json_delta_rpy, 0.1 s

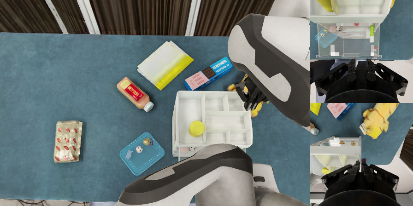R 445 -267 241, -35 -2 -94, 7 -100 0, 5. L 205 -219 181, 18 3 -98, 7 -100 -2, 36. Camera 184 -22 852, 37 4 -93, 9 -100 -1

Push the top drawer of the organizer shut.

{"right": {"grip": 0.00}, "left": {"position": {"x": 14.1, "y": 1.0, "z": -0.9}, "rotation": {"roll": 0.2, "pitch": -1.9, "yaw": 0.0}}}
